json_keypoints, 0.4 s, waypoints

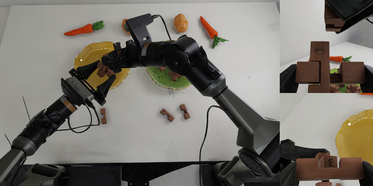R 311 66 345, 36 69 -63, 62 -68 -40, 60. L 293 101 290, 70 -72 2, -72 -70 0, 61. Camera 0 0 850, 37 -1 -93, -2 -100 0
{"right": {"points": [268.3, -17.8, 419.6, 286.0, 92.8, 360.6, 336.0, 38.5, 328.6]}, "left": {"points": [209.6, 186.8, 287.0, 264.3, 72.7, 289.7, 322.1, 128.9, 289.6]}}

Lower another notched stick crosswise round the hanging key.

{"right": {"points": [262.1, -11.7, 402.9, 284.6, 95.0, 342.0, 327.9, 47.9, 315.0]}, "left": {"points": [209.5, 186.8, 287.1, 268.3, 76.6, 289.8, 318.0, 124.8, 289.8]}}
